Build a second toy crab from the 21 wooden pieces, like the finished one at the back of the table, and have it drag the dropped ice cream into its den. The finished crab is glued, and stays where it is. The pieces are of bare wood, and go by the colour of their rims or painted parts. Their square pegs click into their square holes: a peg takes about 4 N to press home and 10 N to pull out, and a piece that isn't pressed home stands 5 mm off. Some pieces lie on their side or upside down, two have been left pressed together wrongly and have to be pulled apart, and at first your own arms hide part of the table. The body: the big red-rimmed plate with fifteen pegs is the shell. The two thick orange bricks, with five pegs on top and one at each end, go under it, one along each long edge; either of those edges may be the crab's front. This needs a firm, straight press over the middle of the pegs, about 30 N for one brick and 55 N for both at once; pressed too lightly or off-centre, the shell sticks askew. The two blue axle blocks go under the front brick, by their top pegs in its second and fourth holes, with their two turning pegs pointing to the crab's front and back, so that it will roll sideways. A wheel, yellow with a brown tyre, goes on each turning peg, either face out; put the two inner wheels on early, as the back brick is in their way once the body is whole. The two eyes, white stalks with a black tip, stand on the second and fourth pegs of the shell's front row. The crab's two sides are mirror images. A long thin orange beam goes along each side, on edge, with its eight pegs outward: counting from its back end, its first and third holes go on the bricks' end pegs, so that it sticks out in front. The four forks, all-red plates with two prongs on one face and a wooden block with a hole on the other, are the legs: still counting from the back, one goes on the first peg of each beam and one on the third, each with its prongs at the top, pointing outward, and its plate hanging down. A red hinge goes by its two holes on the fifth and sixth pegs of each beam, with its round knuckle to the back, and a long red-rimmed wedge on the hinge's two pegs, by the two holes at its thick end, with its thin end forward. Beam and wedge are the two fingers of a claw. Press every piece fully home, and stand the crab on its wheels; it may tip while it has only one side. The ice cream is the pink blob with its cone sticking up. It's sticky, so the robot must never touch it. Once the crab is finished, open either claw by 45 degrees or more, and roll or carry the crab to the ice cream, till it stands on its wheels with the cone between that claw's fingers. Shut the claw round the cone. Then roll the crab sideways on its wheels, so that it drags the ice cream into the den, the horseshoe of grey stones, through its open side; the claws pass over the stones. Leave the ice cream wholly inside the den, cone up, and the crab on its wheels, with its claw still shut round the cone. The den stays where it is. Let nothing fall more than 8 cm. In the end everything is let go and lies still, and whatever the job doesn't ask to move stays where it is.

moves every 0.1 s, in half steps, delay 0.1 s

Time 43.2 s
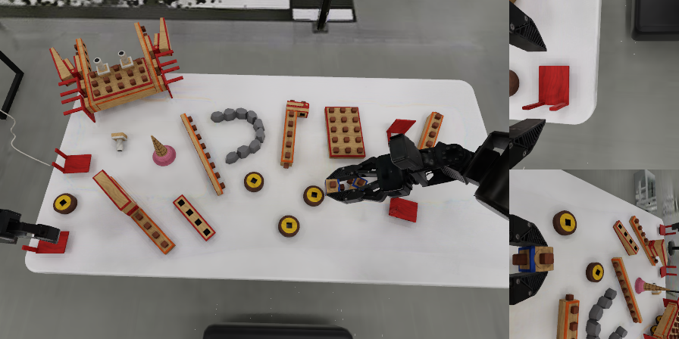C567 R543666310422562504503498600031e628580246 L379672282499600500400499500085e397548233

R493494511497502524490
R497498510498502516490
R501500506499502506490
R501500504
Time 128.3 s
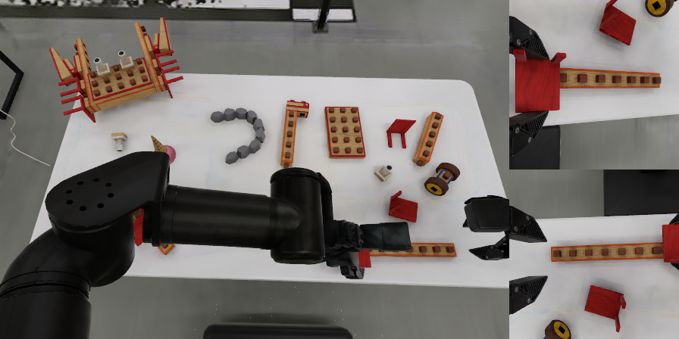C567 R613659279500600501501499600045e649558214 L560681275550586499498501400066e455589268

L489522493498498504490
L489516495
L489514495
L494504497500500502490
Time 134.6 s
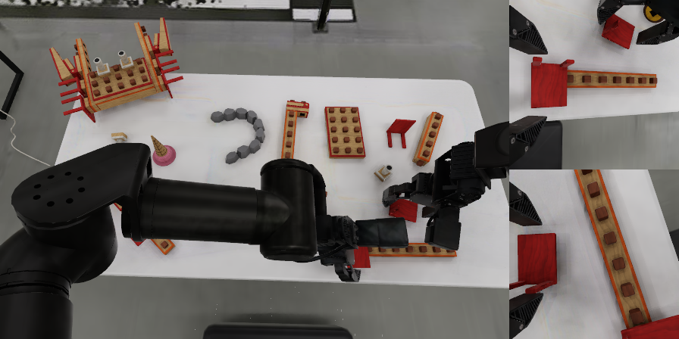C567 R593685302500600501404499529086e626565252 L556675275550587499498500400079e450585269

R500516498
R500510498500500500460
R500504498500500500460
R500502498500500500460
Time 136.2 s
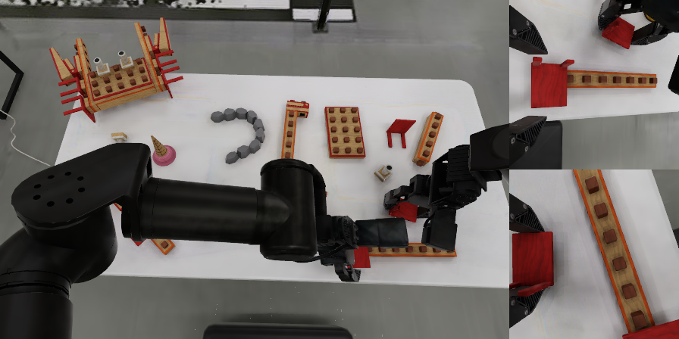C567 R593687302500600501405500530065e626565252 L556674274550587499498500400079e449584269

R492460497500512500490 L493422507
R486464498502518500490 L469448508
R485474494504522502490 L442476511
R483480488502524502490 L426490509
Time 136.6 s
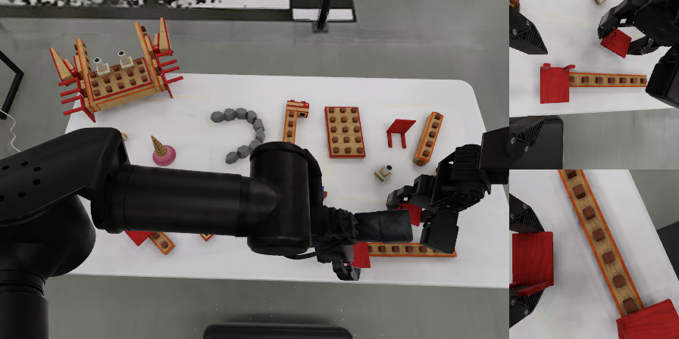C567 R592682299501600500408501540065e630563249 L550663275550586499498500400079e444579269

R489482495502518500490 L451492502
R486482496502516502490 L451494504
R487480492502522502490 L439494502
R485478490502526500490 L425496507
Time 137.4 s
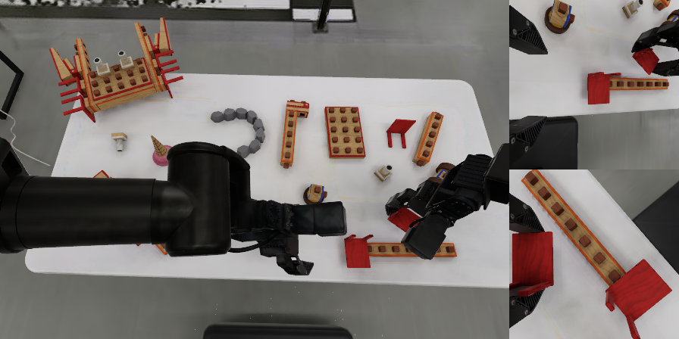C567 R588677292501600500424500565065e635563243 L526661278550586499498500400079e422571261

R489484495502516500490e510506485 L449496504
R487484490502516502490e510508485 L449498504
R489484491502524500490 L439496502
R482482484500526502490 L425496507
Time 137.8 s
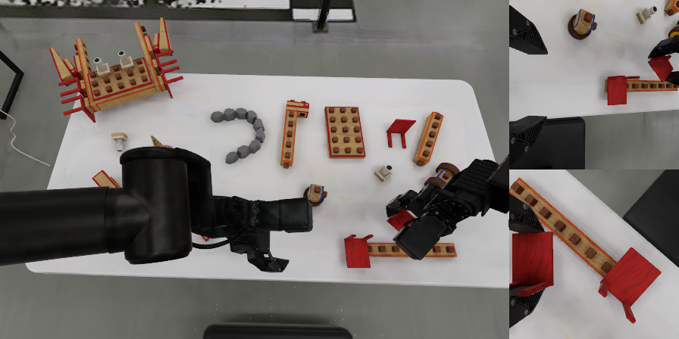C567 R586674290501600500434500575065e637564240 L514660279550586499498500400079e413568254

R485486492502516502490 L449496504
R489484493502518500490 L449496506
R487482488502524500490 L439494504
R484482486502526502490 L424496509
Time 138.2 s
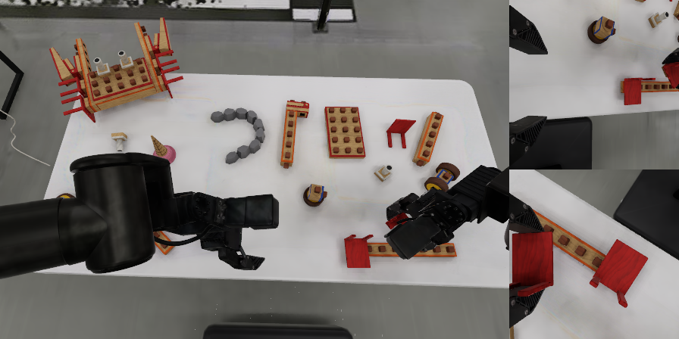C567 R584672286501600500446500584065e638564239 L502659280550586499498500400079e405566246

R489488493502514502490 L457498503
R487484488502522500490 L486500502
R482478482502536500490
R473476474502538500490
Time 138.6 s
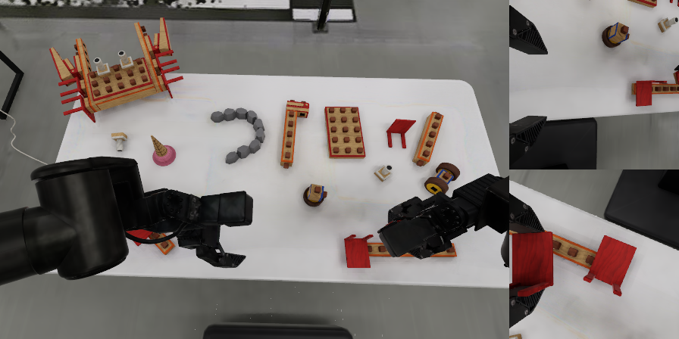C567 R582670283501600500462500593065e638565238 L495659280550586499498500400079e400564239

R475476475502538500490
R473482474502538502490
R473488474502538502490
R480512483502524502490
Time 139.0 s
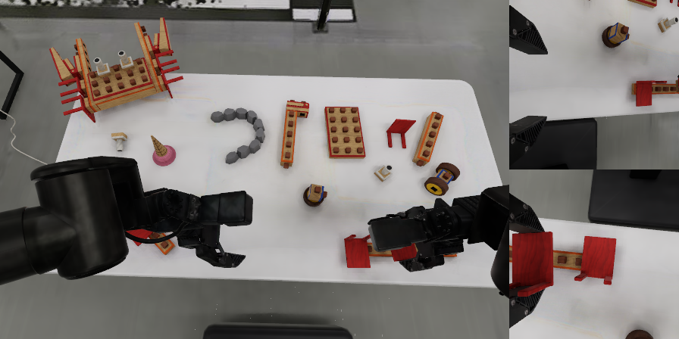C567 R578667276501600500490500600065e637568240 L494659281550587499498500400079e400564239

R487528494502512502490
R496534498500508500490
R496526500500506500490
R498520502
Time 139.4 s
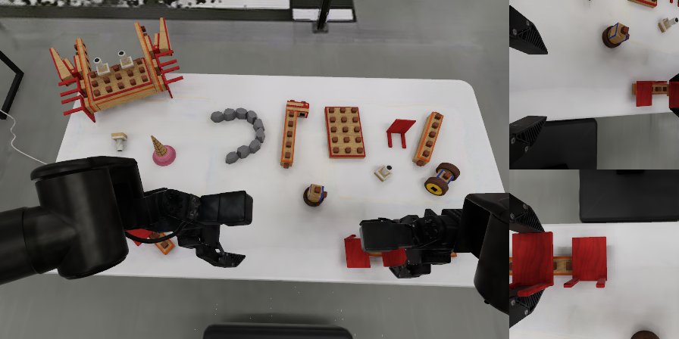C567 R576672274500600501499499600065e635575240 L494659281550587499498500400079e401564239

R500514504
R499512506
R501512508
R501512506
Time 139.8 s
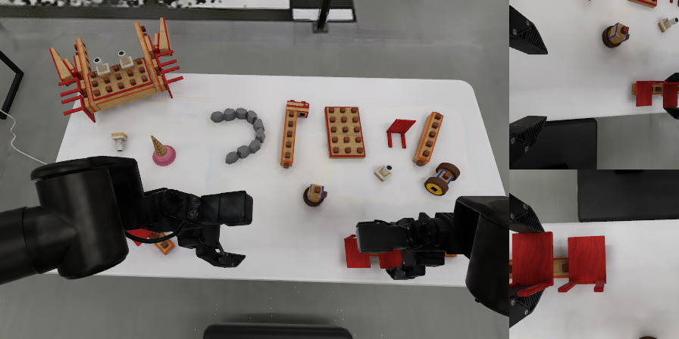C567 R575676274500600500501500600065e634577240 L494659281550587499498500400079e401564239

R501512504
R500508504
R501502506
R501498506
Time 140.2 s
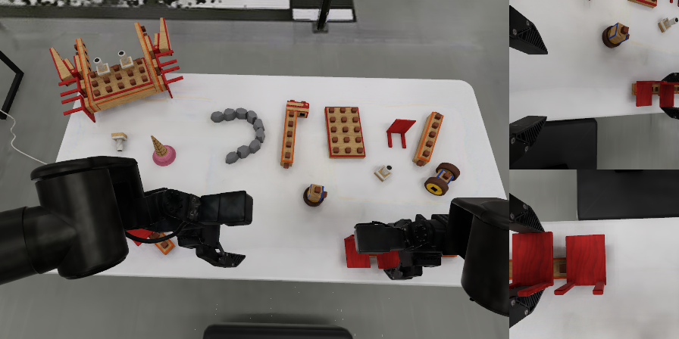C567 R575678274500600500501500600065e634578240 L494659281550587499498500400079e401564239

R501498506
R501498506
R501498506
R501498506
R500498504
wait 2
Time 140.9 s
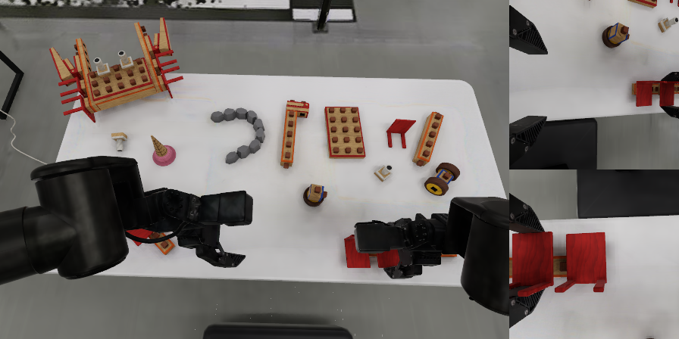C567 R576678274500600501501499600065e634578241 L494659281550587499498500400079e401564239

hold
R500500500501498494490
R500504498501498490490
R499506496501498494490
R500506496
R502508496
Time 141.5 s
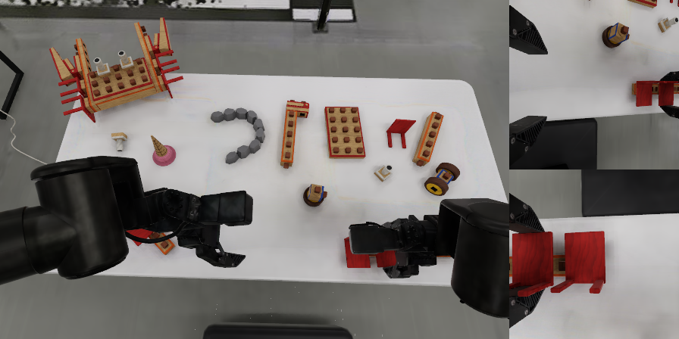C567 R575679275504600502500498600065e632579243 L494659281550587499498500400079e401564239

R502510498
R502510498
R500508498
R500508498
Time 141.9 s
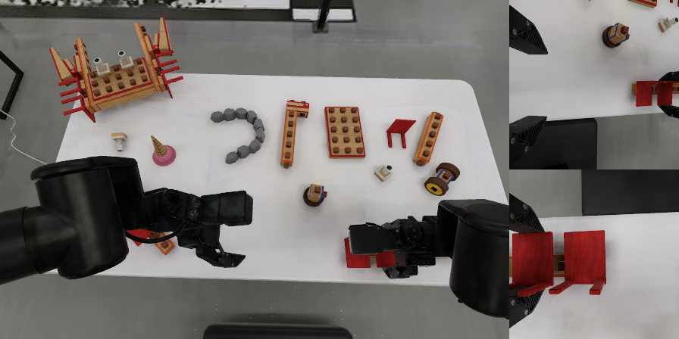C567 R576680275505600502500498600065e632580243 L494659281550587499498500400079e401564239

R500508500
R500506500
hold
Re500492504
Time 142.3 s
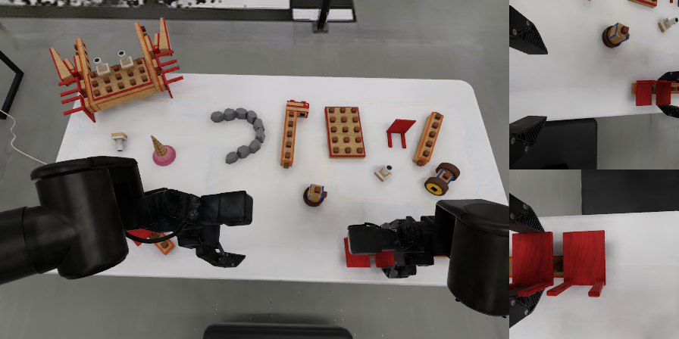C567 R576681275505600502500498600065e631580243 L494659281550587499498500400079e401564239

Re500492504
hold
hold
hold
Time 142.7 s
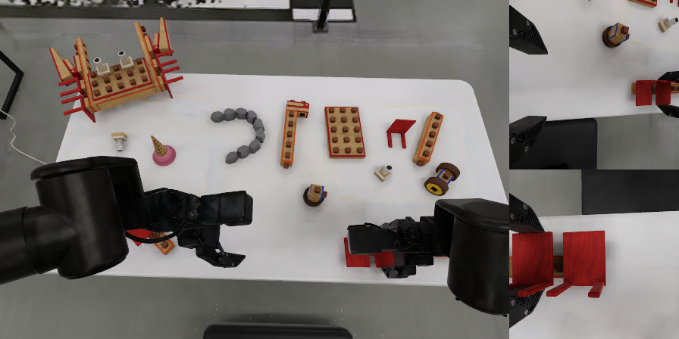C567 R576681275505600502500498600065e631579243 L494659281550587499498500400079e401564239

hold
hold
R500506498
R500510498
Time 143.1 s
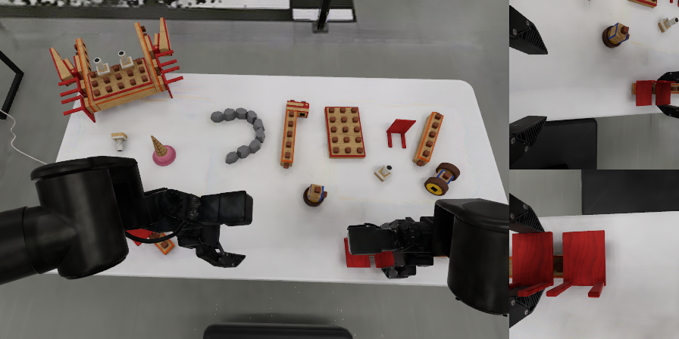C567 R576681275505600502500498600065e631579243 L494659281550587499498500400079e401564239

R503514494498500500490
R503516490
R503512490
R501506490
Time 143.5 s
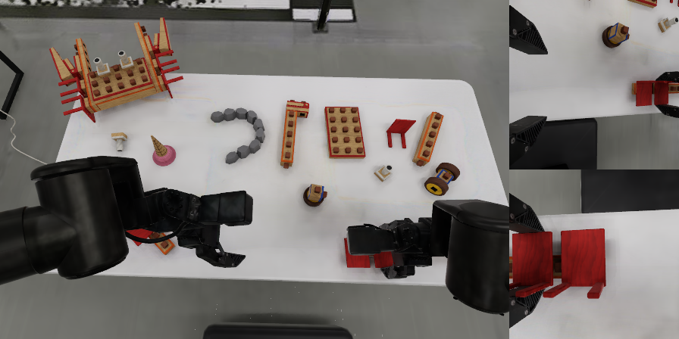C567 R576683275505600502500498600065e631580243 L494659281550587499498500400079e401564239

R500502496
R498496502
R498496502500500500515
R500498502500500500515
R500498500500500500514
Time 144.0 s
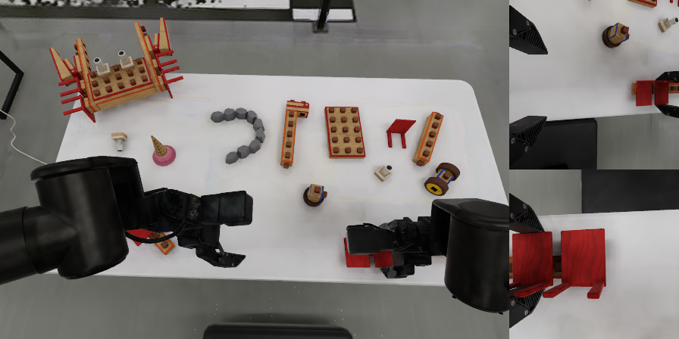C567 R576683275505600501500499600070e631580244 L494659281550587499498500400079e401564239

R500498500500500500506
hold
hold
hold
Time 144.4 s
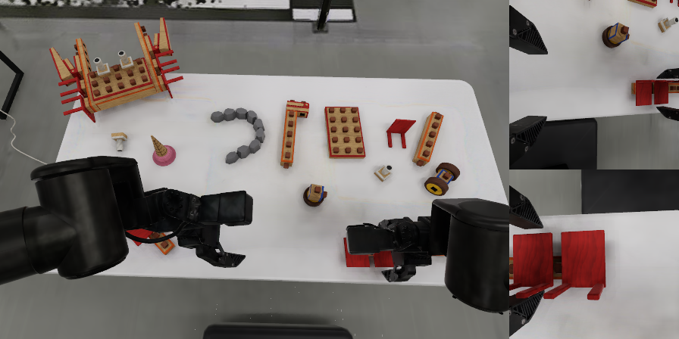C567 R575682275505600501500499600079e631579244 L494659281550587499498500400079e401564239

hold
R500466500
R498432500
R495448507
R495482507
hold
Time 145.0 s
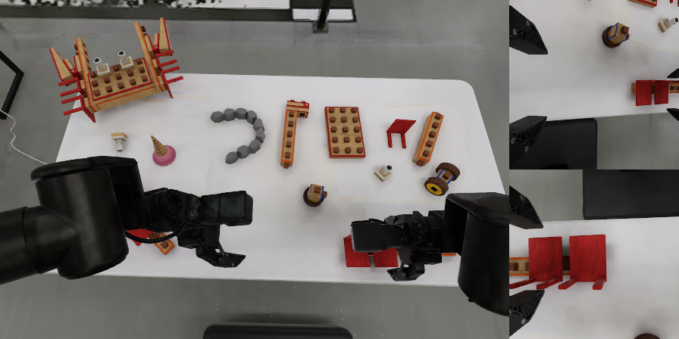C567 R575674275505600501500499600079e632575244 L494659281550587499498500400079e401564239

hold
R500464502500498500500
R501430506502496500500
R511438542508480499500
R518466563510468497500
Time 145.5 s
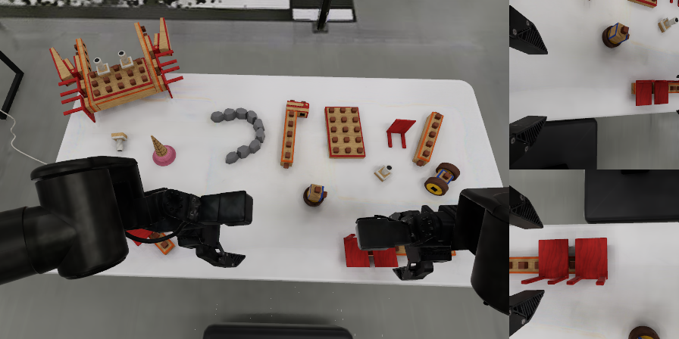C567 R575666276504600502496498600079e633571244 L494659281550587499498500400079e401564239

R522488547508478497500
R524494547508478497500
R523498559509468495500
R523498545507480495500
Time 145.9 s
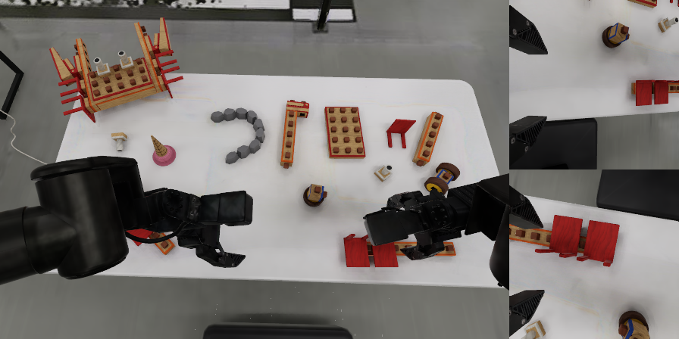C567 R578663287504599509475492597079e635562243 L494659281550587499498500400079e401564239

R523500545507480495500
R521502559509468495500
R521500545507480495500
R523504543507480495500
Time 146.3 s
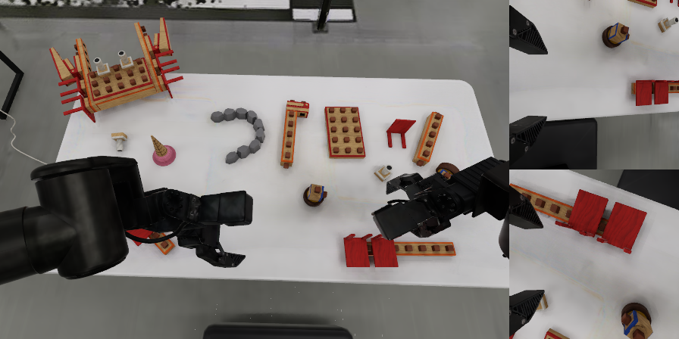C567 R582663297505599516458488590079e635558243 L494659281550587499498500400079e401564239

R521506559511468493500
R520504547507480495500
R519504545507480495500
R519506559509468493500
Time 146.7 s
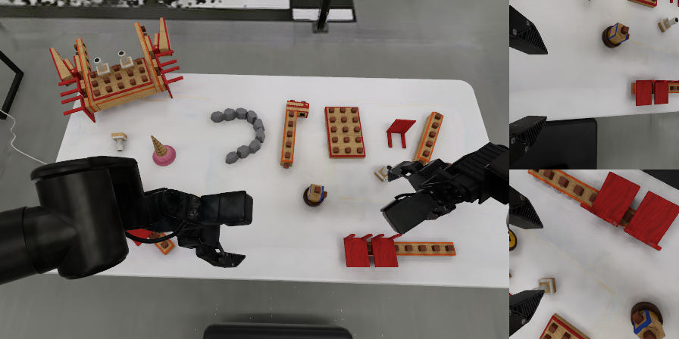C567 R585663306505597522443485581079e635557244 L494659281550587499498500400079e401564239

R521506545507478493500
R520506547507480491500
R519508559509470489500
R519504545507480493500e493508509
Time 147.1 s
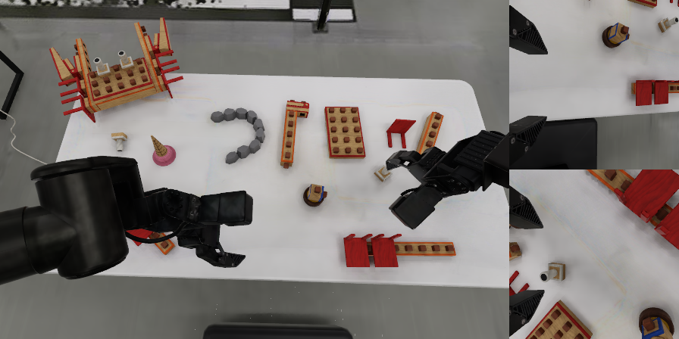C567 R588665317505596528428484567079e633556246 L494659281550587499498500400079e401564239

R521504545507480491496e491510511
R519508559509470489500
R516506546505480491500
R521508543505480489500
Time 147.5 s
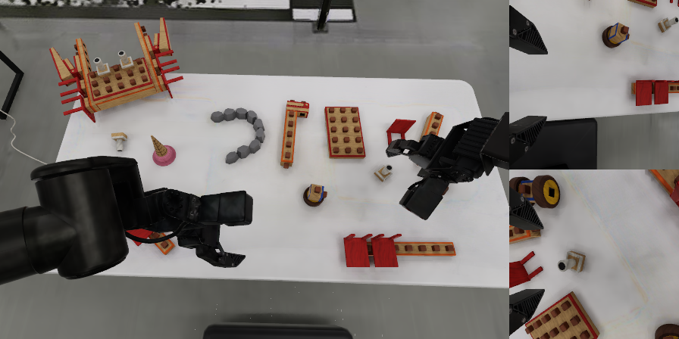C567 R591666327505594535416485553077e630557249 L494659281550587499498500400079e401564239

R519508559510470487500
R519506545507480489500
R521506545505480489500
R519510555508472487500
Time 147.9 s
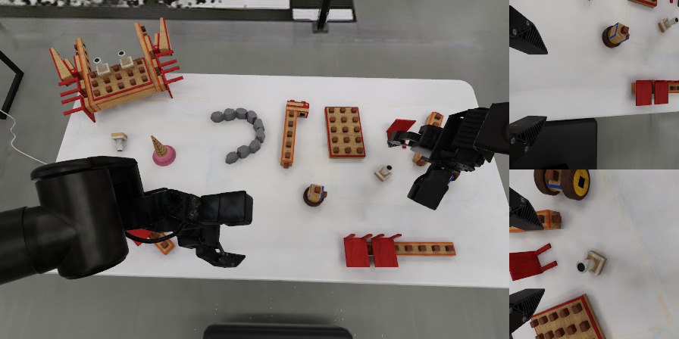C567 R594667337506591540408489537076e626557254 L494659281550587499498500400079e401564239

R521506543507482489500
R516508532505484491500
R514508534505480493500
R516508536505482491500
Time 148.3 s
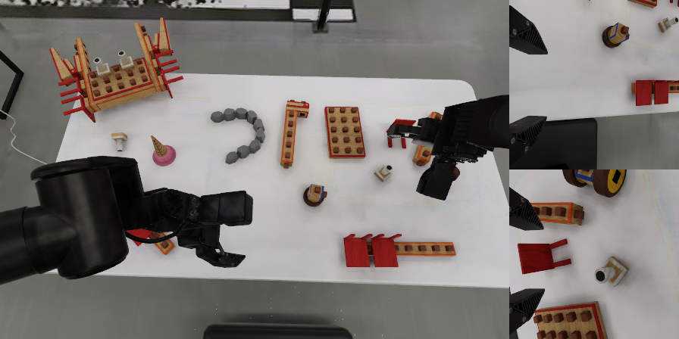C567 R597668346505589546403493522076e621558257 L494659281550587499498500400079e401564239

R515506528503488492500
R508506515501492494500
R508508513500494496500e496514503
R505514509500494496500e496516501
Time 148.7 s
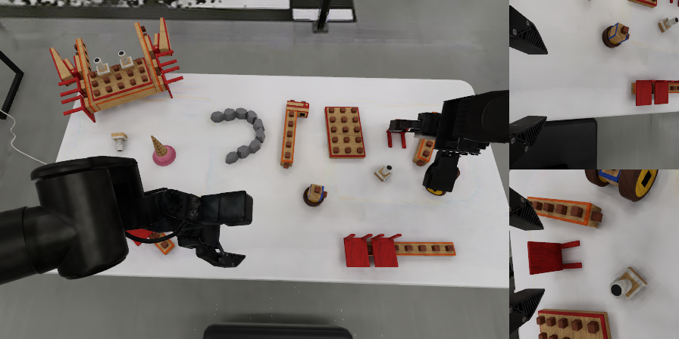C567 R599668351505587548401497514076e618559260 L494659281550587499498500400079e401564239

R503512510502496498500
R501510510502494498500
R505510511502494498500
R505514509500494496500
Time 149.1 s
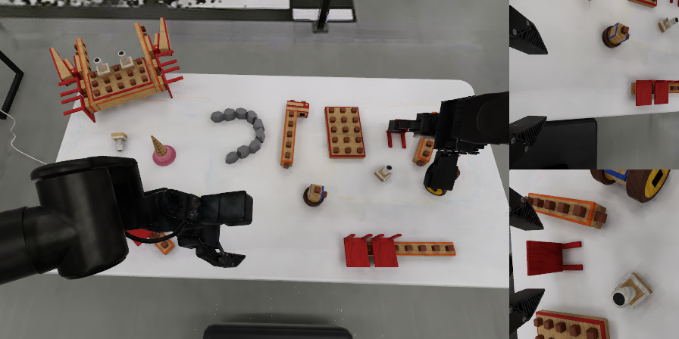C567 R599670353504587550401498510076e617561260 L494659281550587499498500400079e401564239

R503510504
R502506500
R502502500
hold
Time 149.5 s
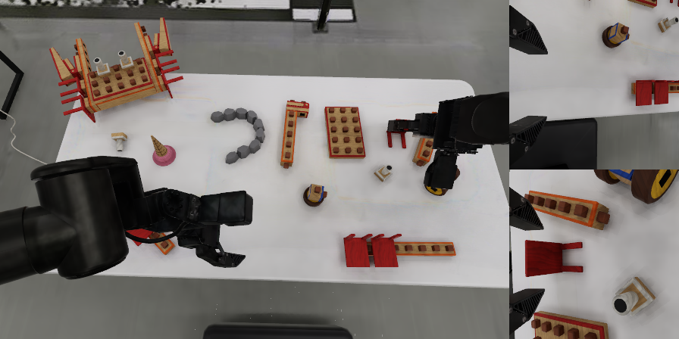C567 R600672354504587550400499509076e615562261 L494659281550587499498500400079e401564239

hold
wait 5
R503518506
R504530515
R503526508
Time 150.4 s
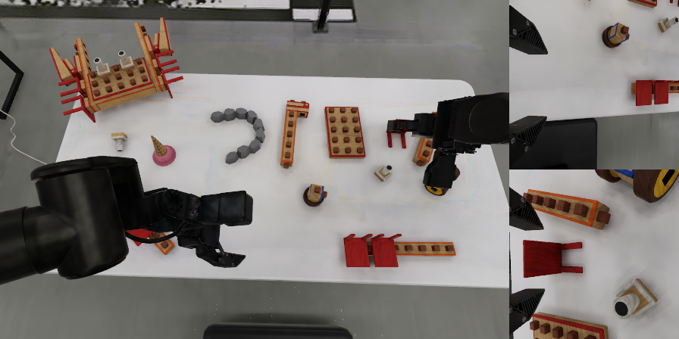C567 R600674355504587550400500508076e614563262 L494659281550587499498500400079e401564239

R503520508
R503520510
R503520508
R501516506
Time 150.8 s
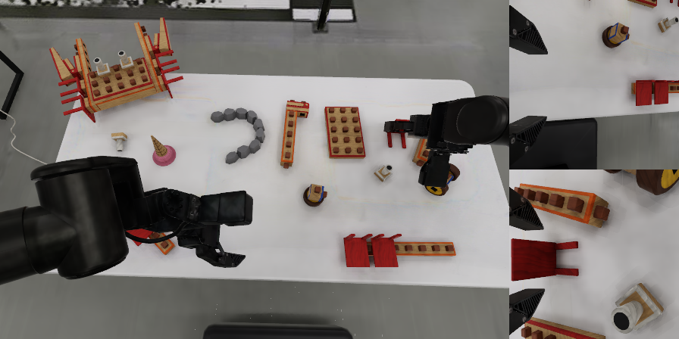C567 R600678357504587550400500508076e610568263 L494659281550587499498500400079e401564239

R501514506
R501514506
R501514506
R501512506
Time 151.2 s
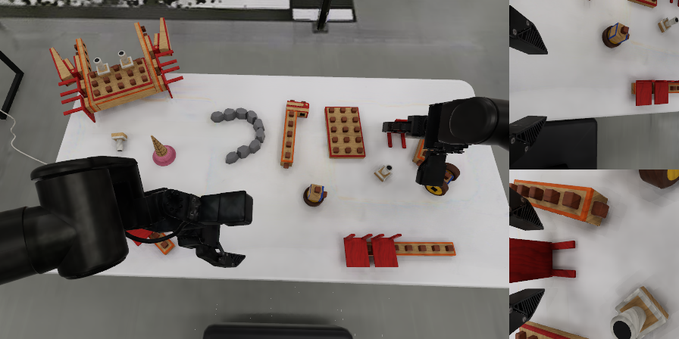C567 R601681359504587550400500508076e607571264 L494659281550587499498500400079e401564239

R500508504502502500460
R502502500502502500460
R500500498500502502460
R500496498500502502460
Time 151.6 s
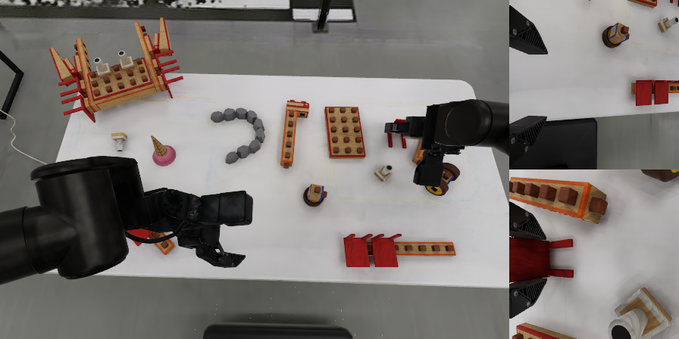C567 R601682359504586550400500508051e606572265 L494659281550587499498500400079e401564239

R498496502500500500460
R498496502500500500460
R500496504
R500496502
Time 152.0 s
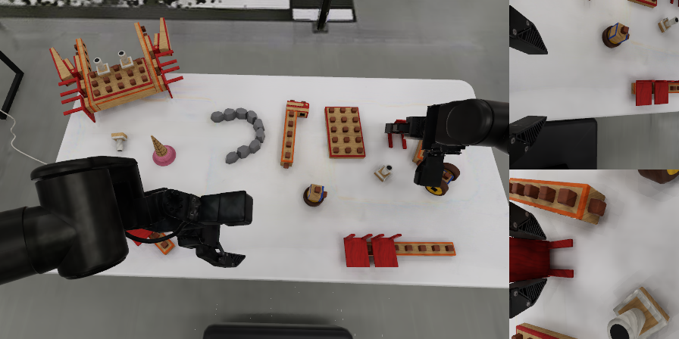C567 R601682359504587550400500509051e606572264 L494659281550587499498500400080e401564239

hold
hold
hold
hold
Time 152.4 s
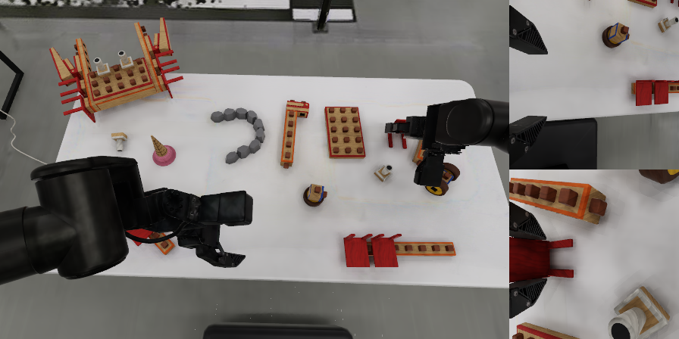C567 R601682359504586550400500509051e607571264 L494659281550587499498500400080e400564239

hold
R491480495501508506490 L470500500
R479462487503514510490 L439500500
R477464489505510511490 L441502501
R471478486505510511490 L443502501
R470488480502516512490 L436500500
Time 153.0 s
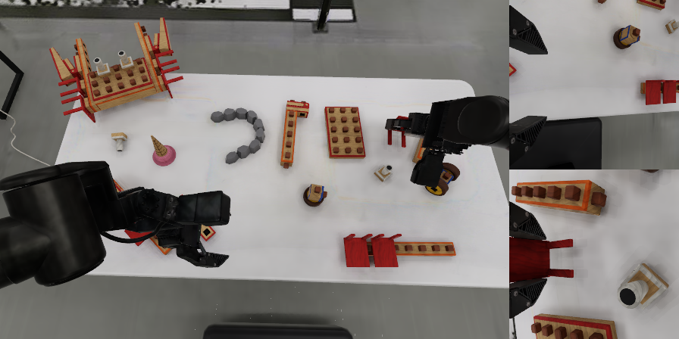C567 R598676357504585552402494517051e612567262 L485659281550586499497500400080e396564232

R465490477504518517490 L421502502
R474492485502512512490 L447502501
R470494478502516512490 L445502503
R461488475506522517490 L436500500
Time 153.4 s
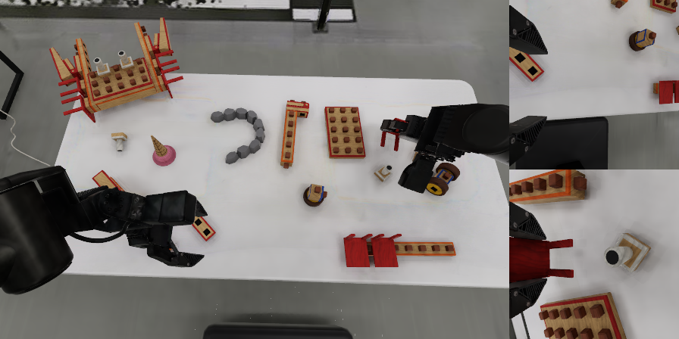C567 R593673354503584554405485528051e618566259 L473659281550586499497500400080e393563223

R461494473504516517490 L439502502
R459494473504520519490 L474502501
R453488470505528523490 L494500501
R442490461505528527490
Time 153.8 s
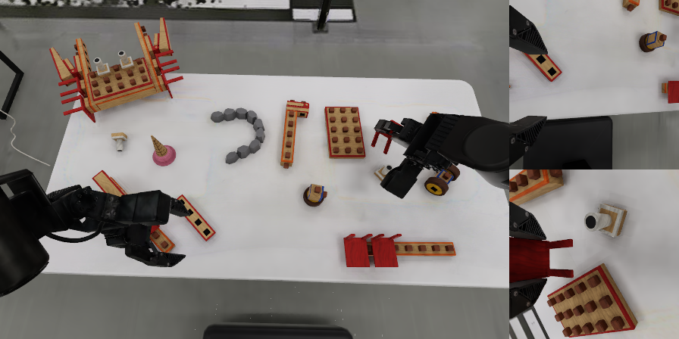C567 R586671350502582557414472543051e622568256 L465659281550587499498500400080e391563218

R442490461505528527490
R442492461505528527490
R442492461504526529490e510538481
R445492459504526529490e508540481
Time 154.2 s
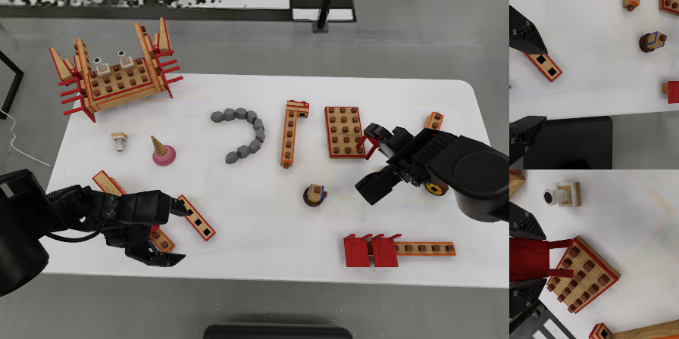C567 R576668343499579561432455557051e625572252 L465659281550587499498500400080e391563218

R446492461504528529490
R440492460504526529490
R440492462504526529490
R440492460502526531490
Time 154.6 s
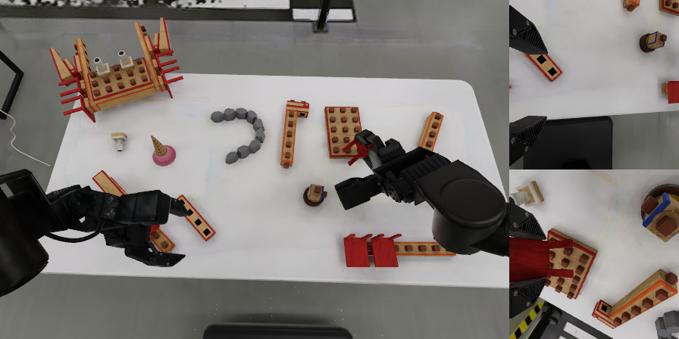C567 R566665336497576565456441567051e625580249 L464659281550587499498500400080e391563218

R440492460504526531490
R440490462504526529490
R438492460502526531490
R440490462504526531490
